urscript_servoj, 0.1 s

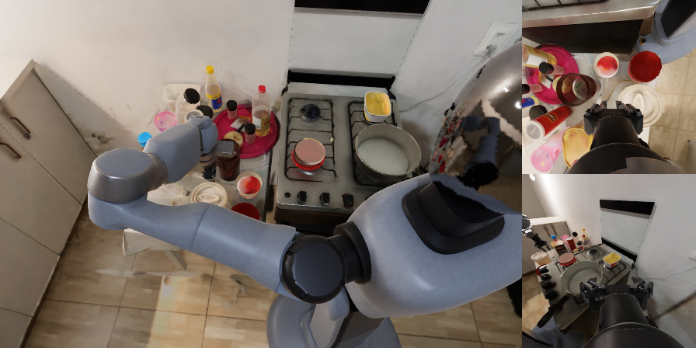R joints -142 47 111 122 54 -32 -49, 303 -458 383, 75 31 -59, 39 -92 1, 102. L joints 143 36 -74 -92 -16 12 48, 498 304 143, 13 -5 -99, -92 37 -14, 27. Camera -106 342 1113, 49 -18 -85, -33 -94 0
servoj([-2.4817, 0.8223, 1.9328, 2.1245, 0.9338, -0.5527, -0.8548]) # right
rq_move(0) # right
servoj([2.4960, 0.6343, -1.2947, -1.6111, -0.2720, 0.2123, 0.8423]) # left
rq_move(188) # left

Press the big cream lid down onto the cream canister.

servoj([2.4909, 0.6252, -1.2909, -1.6211, -0.2669, 0.2159, 0.8415]) # left
rq_move(186) # left
